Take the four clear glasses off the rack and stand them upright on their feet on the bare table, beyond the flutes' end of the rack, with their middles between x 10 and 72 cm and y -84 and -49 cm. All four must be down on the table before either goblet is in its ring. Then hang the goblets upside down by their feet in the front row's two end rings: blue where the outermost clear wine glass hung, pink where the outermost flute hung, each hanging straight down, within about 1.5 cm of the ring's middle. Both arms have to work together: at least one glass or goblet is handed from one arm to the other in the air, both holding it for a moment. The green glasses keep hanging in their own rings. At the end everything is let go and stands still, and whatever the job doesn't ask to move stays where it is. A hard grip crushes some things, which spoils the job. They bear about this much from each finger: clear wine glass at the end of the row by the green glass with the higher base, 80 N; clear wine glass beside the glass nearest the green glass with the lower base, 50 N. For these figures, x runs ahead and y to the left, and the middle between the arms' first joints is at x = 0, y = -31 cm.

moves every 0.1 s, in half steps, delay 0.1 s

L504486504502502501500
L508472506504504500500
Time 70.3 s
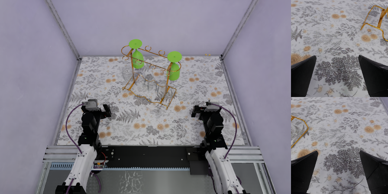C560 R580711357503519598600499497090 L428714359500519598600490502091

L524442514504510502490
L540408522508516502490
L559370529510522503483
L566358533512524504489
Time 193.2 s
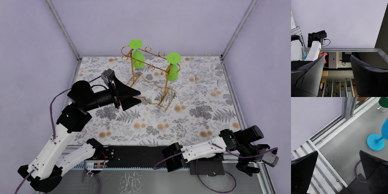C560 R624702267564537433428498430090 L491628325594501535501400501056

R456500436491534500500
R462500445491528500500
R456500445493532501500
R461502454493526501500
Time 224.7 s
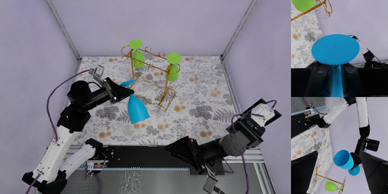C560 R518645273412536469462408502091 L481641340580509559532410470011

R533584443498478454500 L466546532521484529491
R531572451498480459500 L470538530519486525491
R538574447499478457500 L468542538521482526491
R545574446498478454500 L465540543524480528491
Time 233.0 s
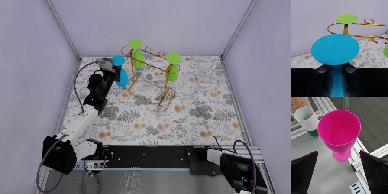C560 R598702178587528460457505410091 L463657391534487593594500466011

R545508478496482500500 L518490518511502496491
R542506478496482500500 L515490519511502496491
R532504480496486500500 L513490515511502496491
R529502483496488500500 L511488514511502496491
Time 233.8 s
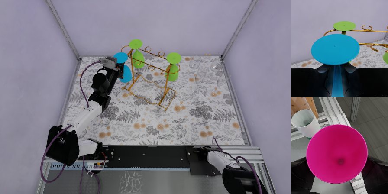C560 R608706174591528471468505405079 L466655395535479591593501464011

R498490495
R498490495 L503504499
R498490495496498500483 L503506499
R498490495496498500483 L503506499
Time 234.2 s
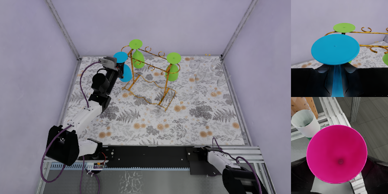C560 R608706174591528471468505405078 L466655395535478591593500464011

R498490495496498500484 L502506501
R498490495496498500485 L503506499
R498490495496498500485 L502504501
R494480495496500500490 L502504501
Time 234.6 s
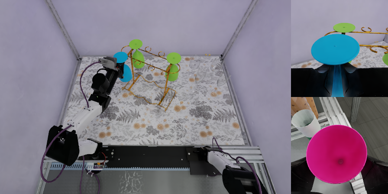C560 R608706174591528471469505405078 L466655395535479591593500464011

R490470497496502500490 L502504501
R485458499496504500490 L502504501
R482450500494506499490 L502504501
R480442499494506499490 L502504501
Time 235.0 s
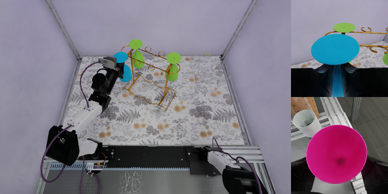C560 R608706175592529472469507405078 L466655395535479591593500464011

R479436498491506500490 L502504501
R479436498491506500490
R483438498491506500490
R483440498491506500490
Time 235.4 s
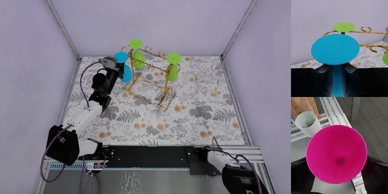C560 R606703175591529470467507406078 L466655395535479591593500464011

R483440498491506500490
R480440499491506500490
R483444498491506500490
R486450497491504500490
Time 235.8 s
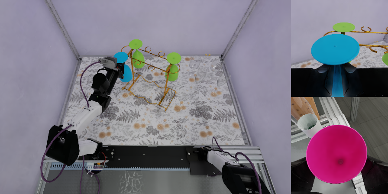C560 R605701175591528469466507406078 L466655395535479591593500464011

R488454496491504500490
R488458496491504500490
R488458496491504500490
R488458496490502502490
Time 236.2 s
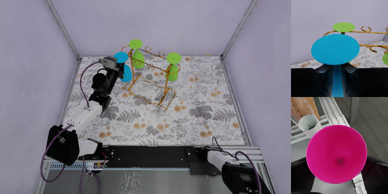C560 R605700175591528469466507406078 L466655395535479591593500464011

R488458496490502502490
R488458496490502502490
R488462496490502502490
R488464496488502501490
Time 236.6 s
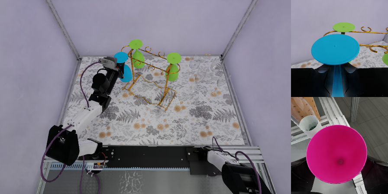C560 R605699176591529469466509406078 L466655395535479591593500464011

R489464495488504501490
R489464495488504501490
R489462495488502501490
R489464495488502501490
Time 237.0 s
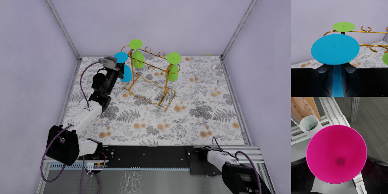C560 R605699176591529469466509406078 L466655395535479591593500464011

R489464495488502501490
R489464495488504501490
R489464495488502501490
R489464495488502501490
R489464495488502501490
R489464495488502501490
R489464495488502501490
R489464495488502501490
R489464495488502501490
R489464495488502501490
R489464495488502501490
R493468496490502502490
R496480498493500501490
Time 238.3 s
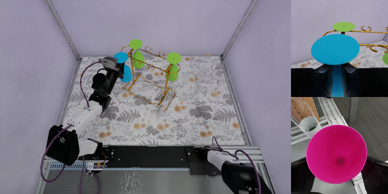C560 R603696175590528467465505407078 L466655395535479591593500464011

R501494498
R503506499
R503508499
R502510501
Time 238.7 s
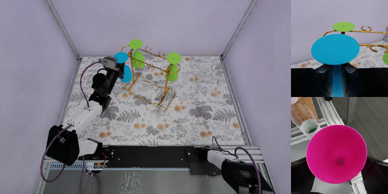C560 R603694175590527467464503407078 L467655395535479591593500464011

R502510501 L504502502
R502510501 L509504504
R502510501 L512504508503502499491
R502510501 L512502513
R502510501 L508496515510500498491
R502508501 L508492515511500496491
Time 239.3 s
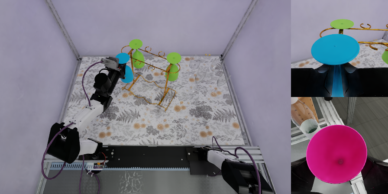C560 R603694175590527467465503407078 L468657396536480591593500463011

R502508501 L508492511510500498491
R502508501 L508494511508502497491
R502508501 L511496510508502497491
R502508501 L509498509507502499491
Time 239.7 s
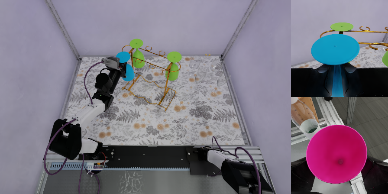C560 R603694175590527467465502407078 L469657398536476590593500463011

R502508501 L508496506
R502508501 L505498503
R502508501 L504498502
R502508501 L504498500
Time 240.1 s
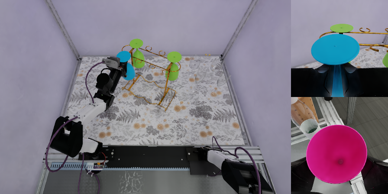C560 R603694175590527467465502406078 L470657399536474590593500463011

R502508501
R500508500
R500508500 L503498499
R500508500 L502498501
R500508500
R500508500 L504498500
R500508500 L504498500
R500508500
R500508500
R502508501
R500508500
R500508500
R500508500
R500508500
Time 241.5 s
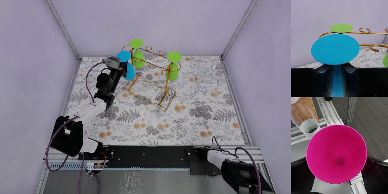C560 R603694175590527467465502406078 L470657399536474590593500463011

R500506500
R500506500
R500504500
hold
hold
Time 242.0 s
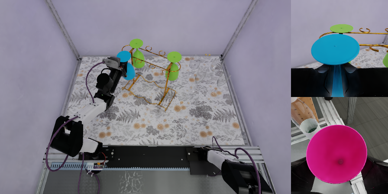C560 R603694175590527467465503406078 L470657399536474590593500463011

L503496504504500497491
L505492507508500497491
L504492509509500496491
L504494506506500496491
L500494504506500496491
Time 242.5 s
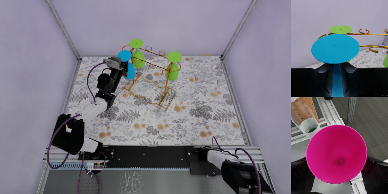C560 R603695175590527467465503406078 L471657400536471589593501462011

L498494504504500496491
L497492505506500496491
L497492505506498496491
L496490504504498496491
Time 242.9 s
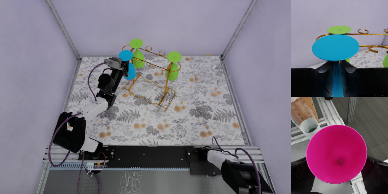C560 R603695175590527467465503406078 L472658401537470588592501461011

L493490501504496496491
L491488500504496496491
L491488500504496497491
L488490501504496497491
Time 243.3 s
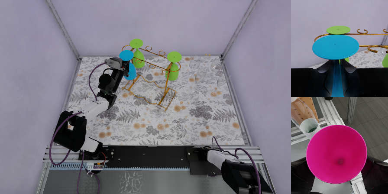C560 R603695175590527467465503406078 L473658401538470588592501461011

L487490503504496497491
L487490503504496497491
L488488501504496497491
L490488502504496497491
L490490502504496497491
L488488501504496497491
L487490503504496497491
L487490503504496497491
L488490501504496497491
L490490502504496497491
L490490502502496496491
L488490501502496496491
L487490503504496497491
L487490503504496497491
L488490501504496497491
L490488502502496496491
L490490502502496496491
L488490501502496496491
L487490503502496496491
L487490503502496496491
L483490503502494496491
L479492501499494497491
L481498502496494498491
L484502501496494500491
L484506501493494501491
L484508501491494500491
L484508501491494500491
L484508501491494500491
L484508501491494500531
L484508501491494500531
L486508502493494501527
L487496500
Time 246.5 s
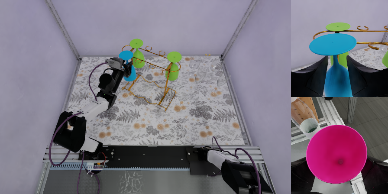C560 R603695175590527467465503406078 L473661401538475589592501461041

L487486498
L487482498504496496500
L487482498506496496500
R495486502499504502490 L485486490506496496500
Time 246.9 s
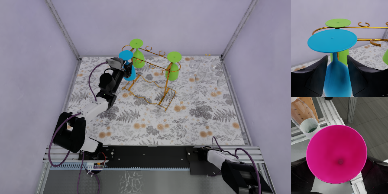C560 R603695175590527467465503406078 L473661401538477589592501461041

R489472504499506506490 L482490482504496496500
R473460518500514513490 L477494471504496496500
R456446530500524522490 L472502462
R436444548503532530490 L469510451
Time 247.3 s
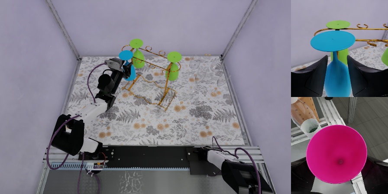C560 R602693176589530465462505407078 L471660397538475589592501461041

R425450561504538538490 L465512445504496497500
R438478556509532531490 L471510454
R438502561513532533490 L470520449500498496500
R436512562514534534490 L469532442496500494500
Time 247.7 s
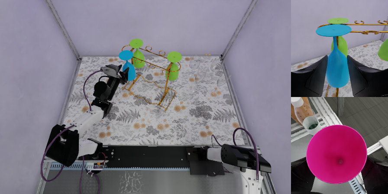C560 R594681183579540453450496414078 L468660389538473589592501461041

R437516558513530531490 L471540445494502495500
R431502562510532534490 L481528444487508485500
R429496565506532537490 L493520447482516478500
R436504562508530533490 L499524453479518479500
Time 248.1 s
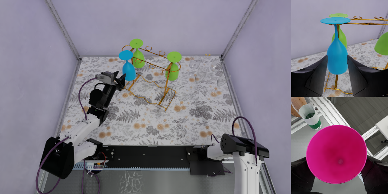C560 R586680191566551445439493421078 L464663380538475589591495459041

R432506569510532534490 L504530455475520479500
R429506572509532536490 L510534458470522476500
R433512567510530534490 L512540463470522479500
R430510573511532537490 L512534462469522478515
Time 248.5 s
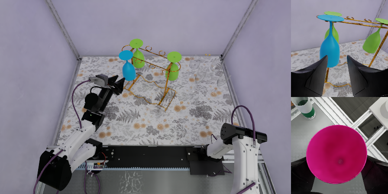C560 R578678200551560439431486429078 L464662373543478587586481453041

R427510575511532537490 L513530460467524477515
R431514571512530535490 L513526464469522478511
R425512574512532535490 L512512462470522476500
R424510576511534537490 L515500461470524474500
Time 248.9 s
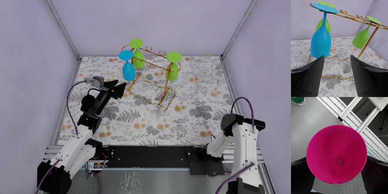C560 R571676209535567435425478438078 L465664367549484585579467448056

R430510568510532534490 L513492464474522476500
R428506573509532536490 L514470458475524474500
R423504573510534538490 L516458454476526472500
R427508566510532534490 L516460459479524476500
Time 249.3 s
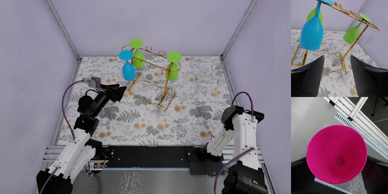C560 R563674219517571432421469448078 L466662361556489582569451446056

R425506570509534536490 L517462457477526475500
R422502571511534537490 L517470457471526477500
R429502563510530534490 L514474462472524479500
R426498568509532536490 L514468458472524479500
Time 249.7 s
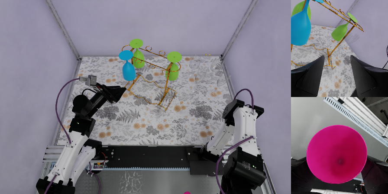C560 R554672228498574432419459458078 L468657354563491577557438446056

R422496571510534538490 L517464453469526478500
R430498564509532536490 L515468461473522482500
R429494570509532536490 L517464457471524481500
R427494575510534538490 L518464455468524479500
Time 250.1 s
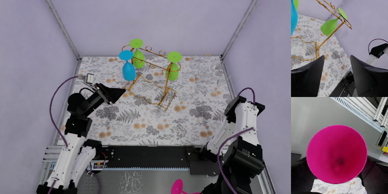C560 R547670236481573434421449467078 L469652348570494571546427449056

R434498570510532534490 L514468462471522481500
R434494574513534538490 L518462460470522480500
R434488579513534538490 L522462460467524481500
R438492570513532533490 L521464463470520483500
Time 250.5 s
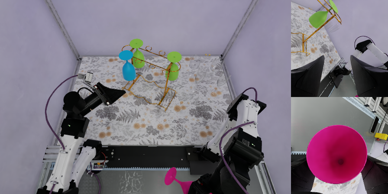C560 R541668245463570439424439476078 L471646342576497565534417456056

R438488579513536536490 L526460462470522480500
R439486581514536538490 L531464464465524480500
R446488572513532533490 L529472472468522484500
R442480576513536536490 L534464472466522483500
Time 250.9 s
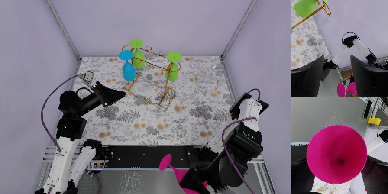C560 R535666256447567448430431483078 L475640335582498557523409465056

R440470580512538539490 L536460473464522482500
R446474567509534536490 L531466478470520483500
R444470573510538538490 L536460478469520482500
R444460577511540541490 L538458477464520482500
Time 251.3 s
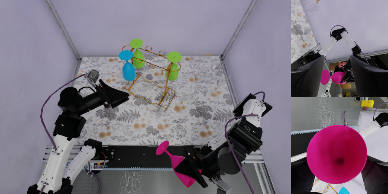C560 R531663265433561457437423489078 L479635330587499548512404476056

R450462564509534536490 L533462483471516486500
R449454571507538539490 L538460487473514487500
R448448573508540542490 L539466493471512486500
R454454562506536537490 L534472499477508488500
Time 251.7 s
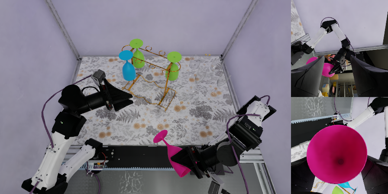C560 R526660274421553469446416495078 L484629324593500538504401489056

R453444568507538539490 L535482506479506492500
R452434570506538541490 L532492516485500495500
R457442564505534538490 L528492516489498495500
R458434566506536541490 L521492515495498497500
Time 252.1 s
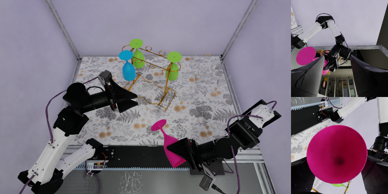C560 R520654282411543482457410500078 L489629322595502532502400500056

R458426566505536543490 L511488519499494497500
R463432562505534538490 L506488519502494496500
R463424566506536541490 L505488516502496496500
R462422564508534542490 L504490513
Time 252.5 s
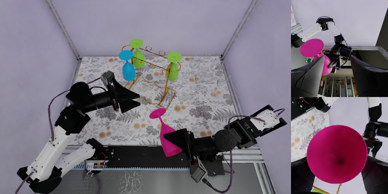C560 R516646289405530493469405503078 L490629323594502533502400501056

R463428562508534538490 L506490514
R463432560507532535490 L505490512
R466438550506528532490 L507490513
R472442547507526530490 L507490513
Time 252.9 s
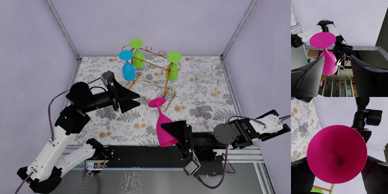C560 R512639296402519505482402502078 L490629323594502533502400502056

R478448540506522528490 L507490513
R484458532504518522490 L504490513
R486464529503516521490 L504490513
R486468524502514519490 L504490513
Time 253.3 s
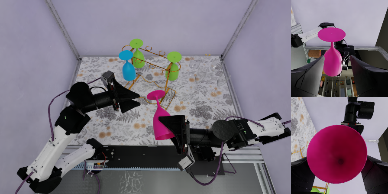C560 R509634299401511511489401501078 L490629323594502533502400502056

R487468522502512519490 L507490513
R485470521501512516490 L507490513
R486468520501512516490 L505490512
R487468518501512516490 L504490513
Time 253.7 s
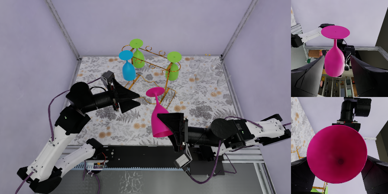C560 R507633301401509513491400501078 L490629323594502533502400502056

R494468517501510516490 L504490513
R500466518500510518490 L507490513
R504466518500510518490 L507490513
R505468516499510515490 L506490514
